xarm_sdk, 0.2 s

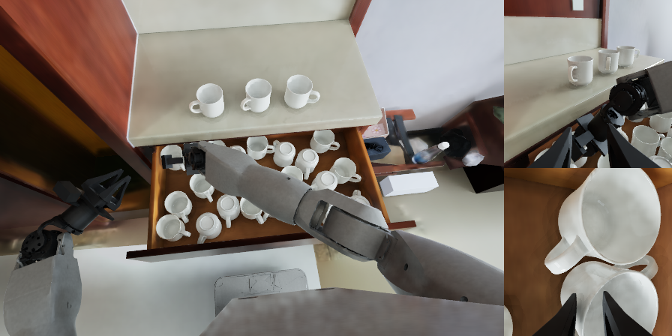R 578 231 83, 41 35 -84, 90 2 44, 21. L 424 345 327, 71 -70 0, -70 -71 1, 29. Base. Head -6 66. Camera 166 53 897, 40 -4 -92, -10 -99 0
right.set_servo_cartesian([577.5, 230.7, 83.4, 152.5, -18.2, 100.3])
right.set_gripper_position(201)
left.set_servo_cartesian([424.3, 345.4, 326.7, 84.8, -89.4, 50.5])
left.set_gripper_position(270)
base.move(0.0, 0.0, 0.0)
head.move(-5.7, 66.0)

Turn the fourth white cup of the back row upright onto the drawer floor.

right.set_servo_cartesian([573.8, 229.0, 104.1, 152.5, -18.5, 100.1])
right.set_gripper_position(217)
left.set_servo_cartesian([424.4, 345.3, 326.7, 84.5, -89.4, 50.8])
left.set_gripper_position(283)
